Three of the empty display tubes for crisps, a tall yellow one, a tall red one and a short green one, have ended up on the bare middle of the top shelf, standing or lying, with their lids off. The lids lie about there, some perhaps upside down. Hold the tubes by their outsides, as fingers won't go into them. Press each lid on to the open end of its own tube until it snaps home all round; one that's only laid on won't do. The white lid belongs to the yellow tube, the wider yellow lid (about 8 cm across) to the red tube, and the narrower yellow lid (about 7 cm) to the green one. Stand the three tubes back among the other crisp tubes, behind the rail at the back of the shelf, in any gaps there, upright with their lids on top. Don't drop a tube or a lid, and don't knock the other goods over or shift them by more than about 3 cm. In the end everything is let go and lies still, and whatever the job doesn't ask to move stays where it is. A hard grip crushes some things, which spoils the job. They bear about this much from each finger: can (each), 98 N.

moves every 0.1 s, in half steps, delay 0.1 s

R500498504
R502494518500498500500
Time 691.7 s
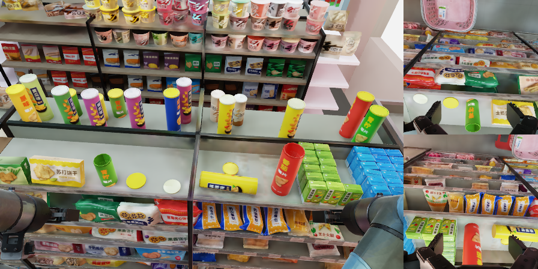C544 R591661341500587550400500501087 L413664341501589546400502499088

R501488538498496500500
R500484564498492500500
R494484589496490500500
R486486614498488500500
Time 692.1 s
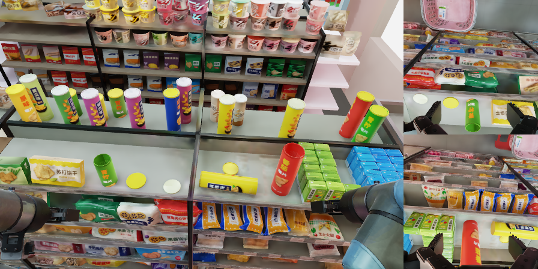C544 R591660349499587549400500498087 L413664341501589546400502499088

R472492637498488498500
R452502661498488498500
R425518681498486498500
R395534696498484500500
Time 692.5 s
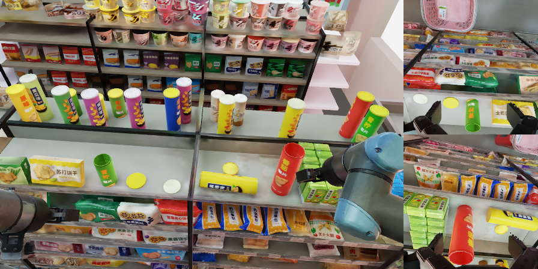C544 R585659374496588547400500491087 L413664341501589546400502499088

R359554701498484500500
R319574702500484498500
R282596692500484498500
R350566617502490500500
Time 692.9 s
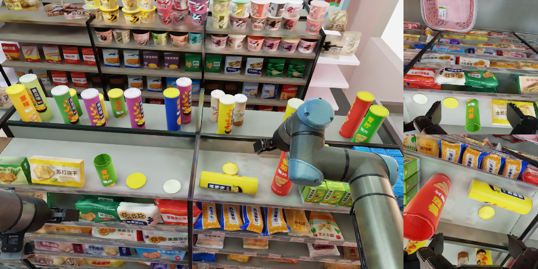C544 R554672415491588546402501479087 L413664341501589546400502499088

R332578601500490500500
R295596594502488500500
R312590583502488500500
R308598559502490502500
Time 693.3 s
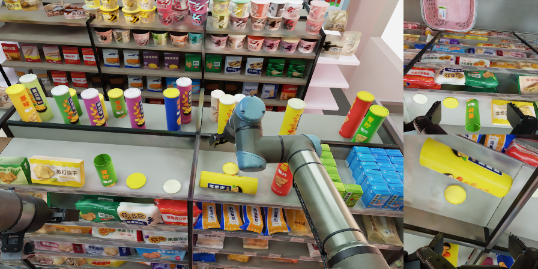C544 R524685430488588546404501473087 L413664341501589546400502499088

R285610545504490502500
R302600537502492502500
R313600516504492502500
R305606499504492502500
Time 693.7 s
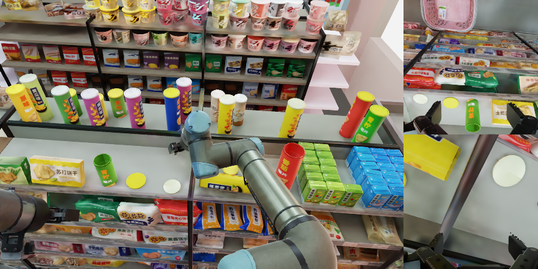C544 R490703438485587547405501468087 L413664341501589546400502499088

R323596497504492502500
R348590483502494502500
R353588475502494502500
R318608462502492502500
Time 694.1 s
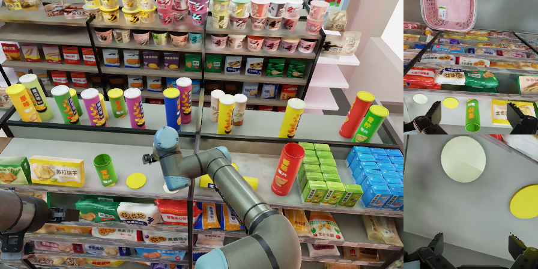C544 R460720436482586548407500464087 L413664341501589546400502499088

R367582465502494502500
R420550477
R465522489
R492506499
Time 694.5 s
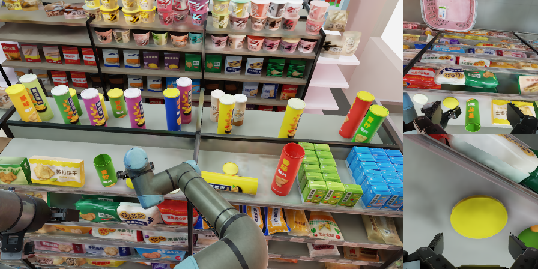C544 R438733431480585548408500461087 L413664341501589546400502499088

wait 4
R500504498
R502508496
R501512494
R501512494
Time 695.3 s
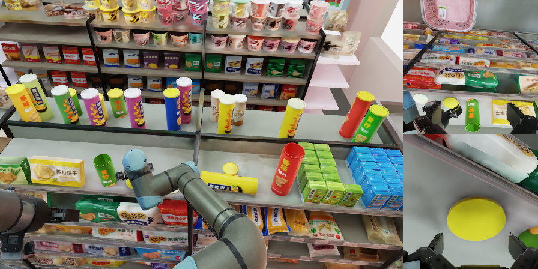C544 R438735430480585548408500461087 L413664341501589546400502499088

R501510494
R501508494
R500508496
R498504498
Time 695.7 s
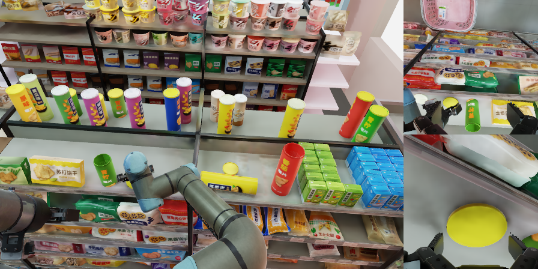C544 R438737430480585548408500461087 L413664341501589546400502499088

R498506498
R500506498
R500508498
R500508498
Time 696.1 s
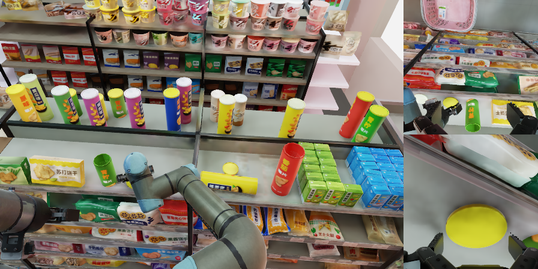C544 R438737430479585548408500461087 L413664341501589546400502499088

R500508498
R500508498
R500508498
R500510498
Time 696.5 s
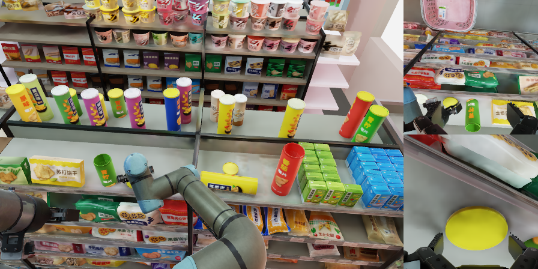C544 R438738430479585548408500461087 L413664341501589546400502499088

R500508498
R500510498
R500508498
R500506498
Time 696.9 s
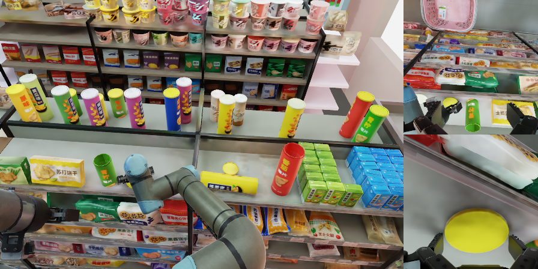C544 R438739430479585548408500461087 L413664341501589546400502499088

R500504498
R500504498
hold
hold
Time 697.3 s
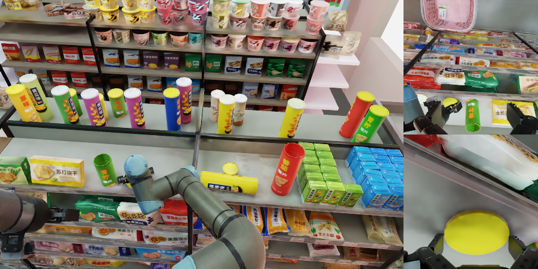C544 R438740430480585548408500461087 L413664341501589546400502499088

hold
hold
R500500500500500500462
R500500500500500500462
R500500500500500500463
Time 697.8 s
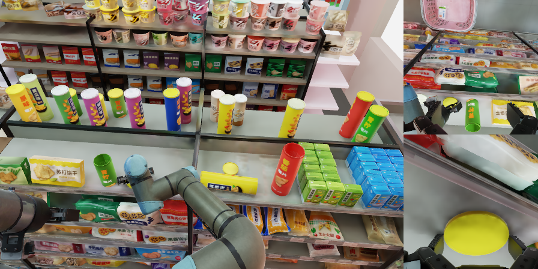C544 R438740430480585548408500461084 L413664341501589546400502499088

R500500500500500500469
R500500500500500500469
R500500500500500500469
R500488500
R500476500
R500464500
R500454502
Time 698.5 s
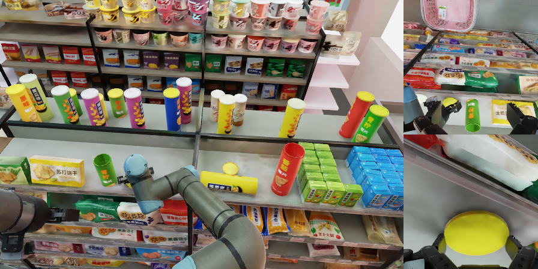C544 R438738429480586548408500461081 L413664341501589546400502499088

R500460502
R500472502
R500484502
R500488502
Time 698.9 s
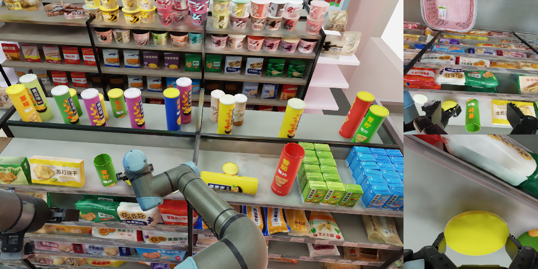C544 R438734429480586548408500461081 L413664341501589546400502499088

R500490502
R500490502
R500490502
R500492502
R500494500
hold
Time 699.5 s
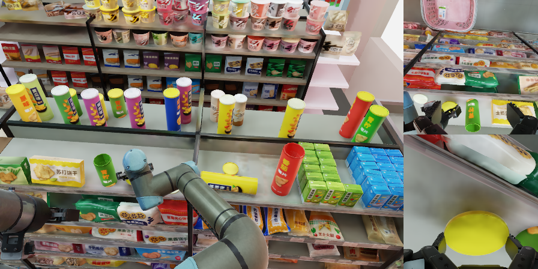C544 R438733430480585548408500461081 L413664341501589546400502499088

hold
hold
hold
R534474519500502500490
R628404563498510500490
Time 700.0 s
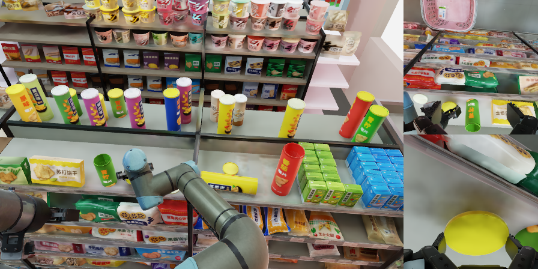C544 R438732430480585548408500461081 L413664341501589546400502499088

R752312605498522500490
R704346579500518500490
R744322561500522500490
R776312536500524500490
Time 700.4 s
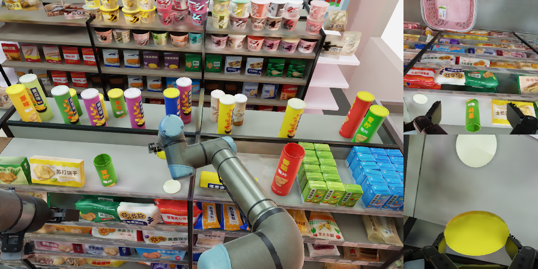C544 R472707444485586549404500470081 L413664341501589546400502499088

R750330531500522500490
R695362501502516500490
R628414491498510500490
R612426492500510500490
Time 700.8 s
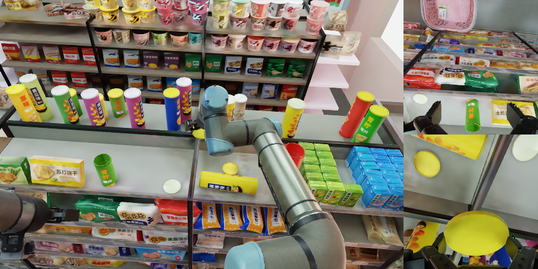C544 R513680447491586551402500482081 L413664341501589546400502499088

R526478496
hold
hold
hold
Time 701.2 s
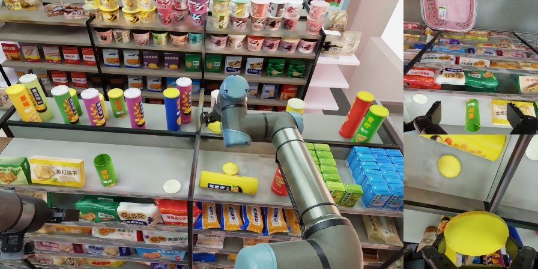C544 R521674446492586551401500485081 L413664341501589546400502499088

hold
R536498497500502500490
R627496485500510500490
R739494457500522500490
R810496421500530500490
R711498437500522500490
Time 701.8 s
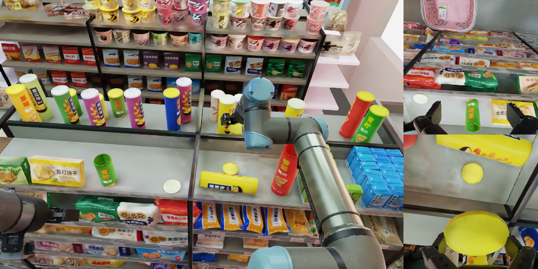C544 R556673440498586551400500496081 L413664341501589546400502499088

R694504423500520500490
R671510417500518500490
R679510408500520500490
R578504455500508500490
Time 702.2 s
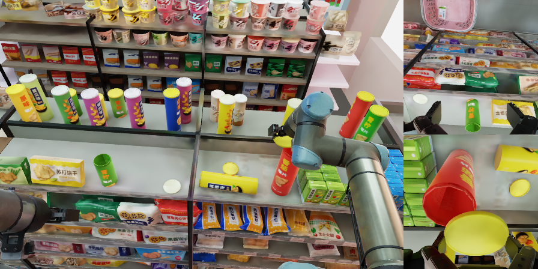C544 R586674427504586551400500507081 L413664341501589546400502499088

R519502488
hold
hold
hold
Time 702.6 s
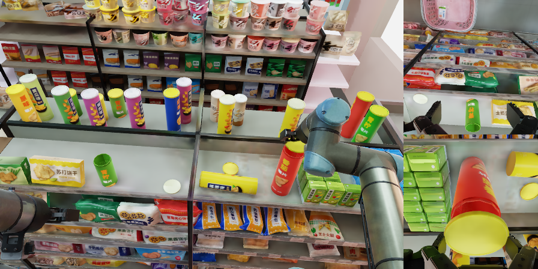C544 R592674423505586551400500509081 L413664341501589546400502499088

R500508500
R500516502
R500520502
R500520504
R498518502
R498518502
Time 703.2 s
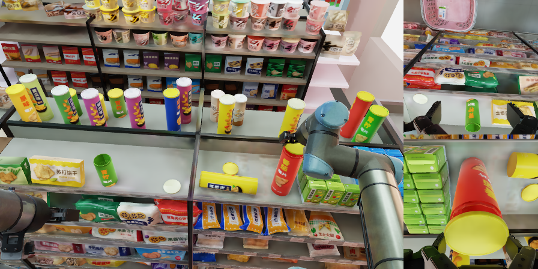C544 R592677423505586551400500509081 L413664341501589546400502499088

R498516502
R500514502
R500514502
R500514502
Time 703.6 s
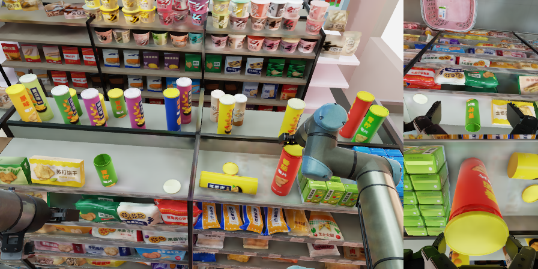C544 R592679423505586551400500509081 L413664341501589546400502499088

R500512502
R500510502
R500510500
R500510502
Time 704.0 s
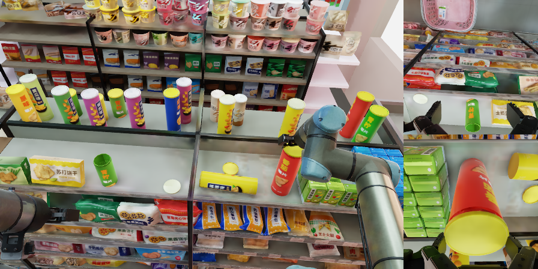C544 R592680423505586551400500509081 L413664341501589546400502499088

R500510502
R500510502
R500510500
R500510500
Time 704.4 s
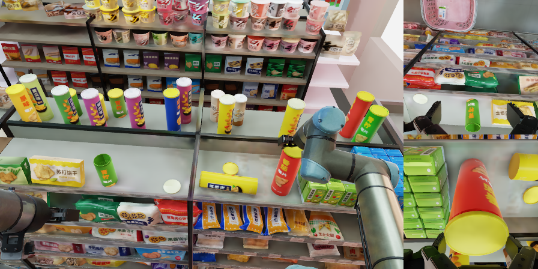C544 R592681423505586551400500509081 L413664341501589546400502499088

R500510502
R500510502
R500510502
R500510500
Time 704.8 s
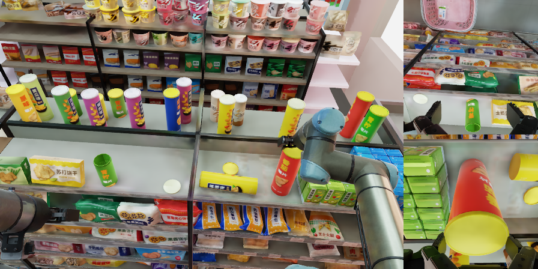C544 R592682424505586551400500509081 L413664341501589546400502499088

R500510500
R500508500
R500508500
R500506500
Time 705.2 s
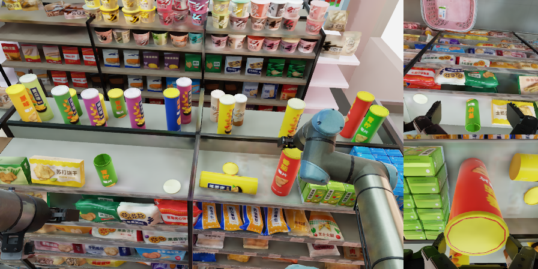C544 R592683424505586551400500509081 L413664341501589546400502499088

R500506500
R500506500
R500506500
R500506500
R500506500
R500506500
R500506500
R500506500
R500506500
R500506500
R500506500498500500514
R500504500498500500507
R500504500500500500507
R500502502500500500505
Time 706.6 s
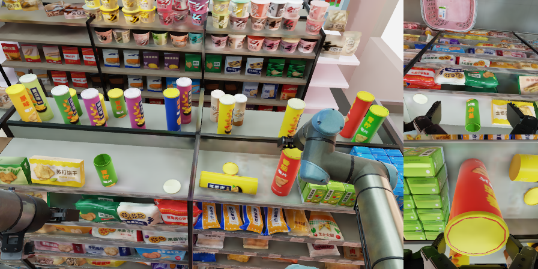C544 R592683423505586551400500509087 L413664341501589546400502499088

R500504500516500499500
R500508500532500497500
R500514496544500496500
R500510498544500496500
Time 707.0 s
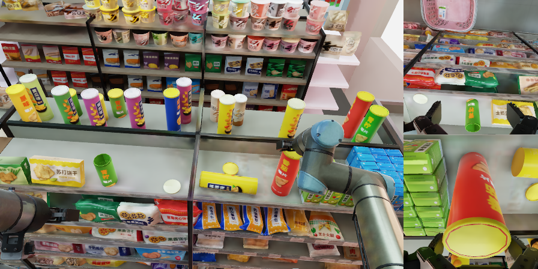C544 R592685424506579561400500509087 L413664341501589546400502499088

R500510496544500496500
R500510496544502496500
R500512496544502496500
R500516498544500496500
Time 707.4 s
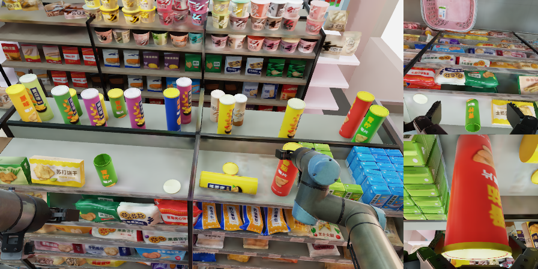C544 R591686423508559581400500509087 L413664341501589546400502499088

R502510498528500498500
R502506498512500499500
hold
R500498500500500500462
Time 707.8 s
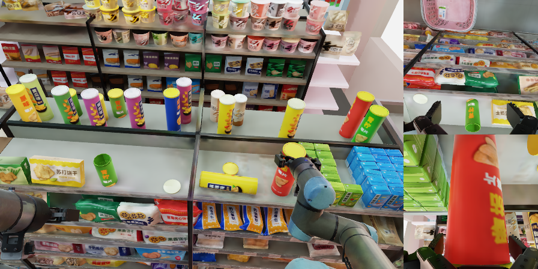C544 R592688423509546589400500510087 L413664341501589546400502499088

R500498500500500500462
R500498500500500500463
R500498500500500500471
R500498500500500500471
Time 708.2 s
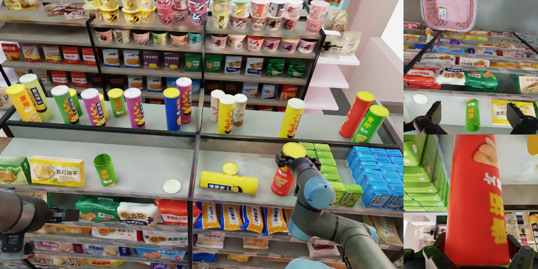C544 R592688423509546589400500510079 L413664341501589546400502499088

R500498500500500500471
R500486502
R500474502
R500464500
R500466500
R500470500
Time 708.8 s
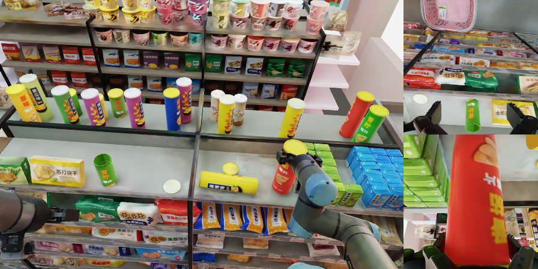C544 R592683423508546589400500510079 L413664341501589546400502499088

R500482500
R500494500
hold
hold
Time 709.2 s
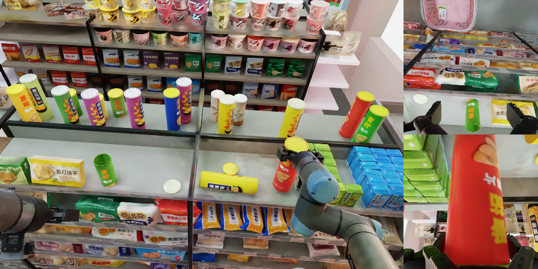C544 R592681423509546589400500510079 L413664341501589546400502499088

hold
R500484504
R501442514
R502390522
R502352522
R499354512
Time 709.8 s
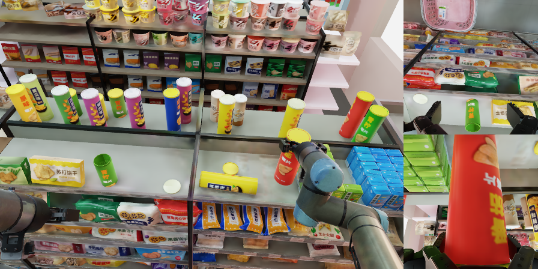C544 R592669425508546589400500510079 L413664341501589546400502499088

R496392504
R496446500
R498486500
hold
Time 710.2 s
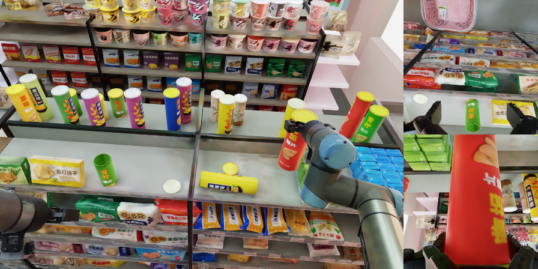C544 R592652427508546589400500510079 L413664341501589546400502499088

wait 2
R509496511
R534488541500496500490
R570480584
R605478617498492500490
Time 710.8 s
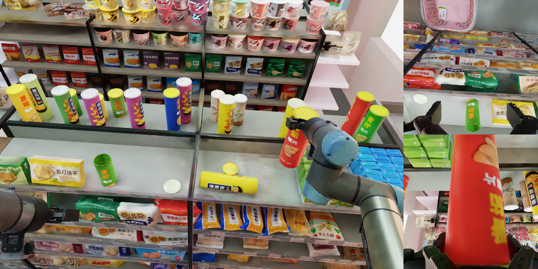C544 R595650431508545589400500509079 L413664341501589546400502499088

R630482635498492500490
R646488636498490500490
R651498623500492500490
R641504602500492500490
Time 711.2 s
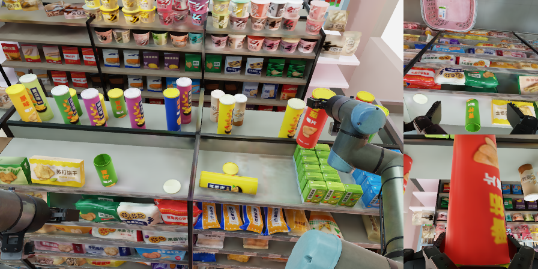C544 R621646457502546589400500503079 L413664341501589546400502499088

R617510574500494500490
R578512547
R536510521
R510506505
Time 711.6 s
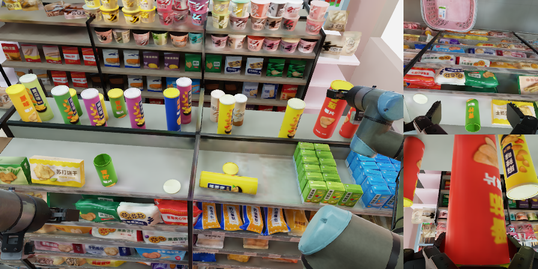C544 R637647467500546589400500500079 L413664341501589546400502499088

R502504500
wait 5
R501506512
R502514544
R503526582
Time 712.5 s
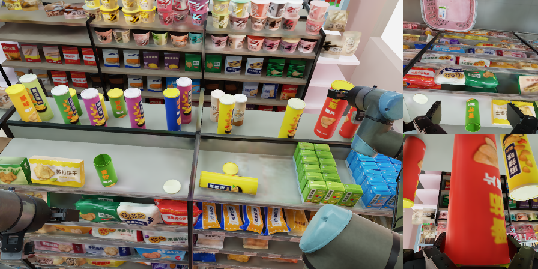C544 R638648469500546589400500500079 L413664341501589546400502499088

R499536602
R496540597
R494530569
R497516532
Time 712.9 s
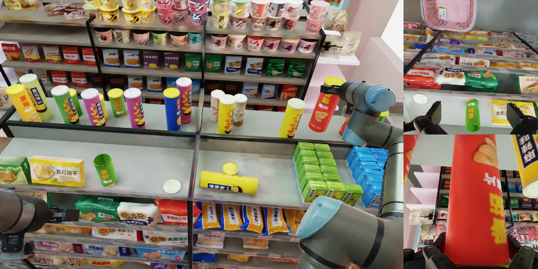C544 R638654484500546589400500500079 L413664341501589546400502499088

R499504508
hold
R498496500
R498496500
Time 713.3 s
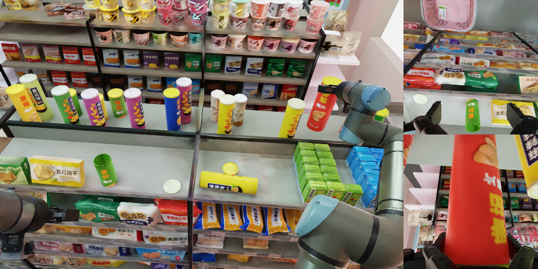C544 R638655487500546589400500500079 L413664341501589546400502499088

R500496500
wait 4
R500530502
R503598506
R500664502
R498662498
R498592496
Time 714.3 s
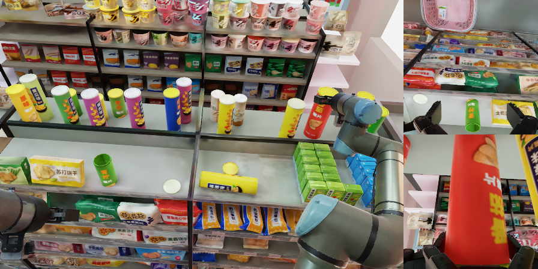C544 R638676487500546589400500500079 L413664341501589546400502499088

R500530500
R500508500
R500506500
R500506500
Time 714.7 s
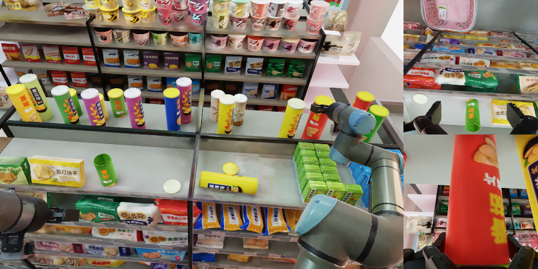C544 R637679487500546589400500500079 L413664341501589546400502499088

R500504500
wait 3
R500504500
R500506500
R500508500
R500506500
